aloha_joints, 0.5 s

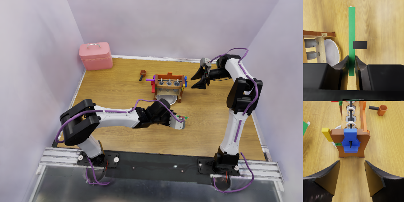R joints -3 131 115 -84 -69 -102, 430 -181 138, -1 94 -35, 100 2 2, 57. L joints -61 90 48 5 1 47, 229 -50 87, 37 -69 -62, -82 7 -57, 12. Camera -171 36 843, 54 2 -84, 6 -100 2
[-1.061, 1.576, 0.835, 0.083, 0.019, 0.815, 0.14, -0.057, 2.282, 2.010, -1.470, -1.203, -1.776, 0.66]

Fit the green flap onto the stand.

[-1.142, 1.658, 0.639, 0.686, -0.327, 1.118, 0.00, -0.055, 2.289, 2.024, -1.503, -1.204, -1.784, 0.66]
